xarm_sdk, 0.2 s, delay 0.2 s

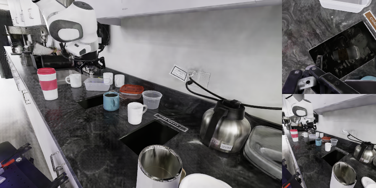R 541 109 177, 35 36 -87, 71 -71 -1, 88. Camera 36 -500 364, 81 46 -36, 51 -86 6
arm.set_servo_cartesian([541.1, 109.0, 177.0, -179.7, -30.0, 44.9])
arm.set_gripper_position(847)

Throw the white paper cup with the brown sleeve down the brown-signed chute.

finish()
